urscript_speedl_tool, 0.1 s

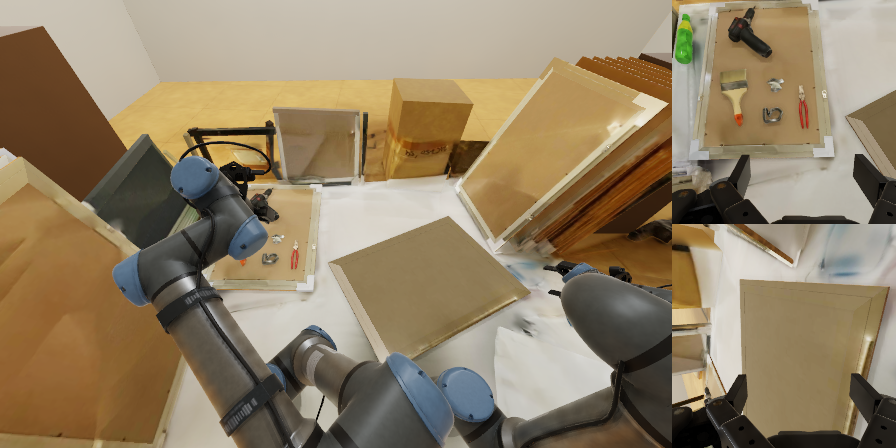R 712 778 458, -40 64 66, 32 77 -55, 88. L -246 531 511, 0 87 49, 100 2 -4, 87. Camera 972, -1 73 68, 100 1 0

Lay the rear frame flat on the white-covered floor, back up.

halt
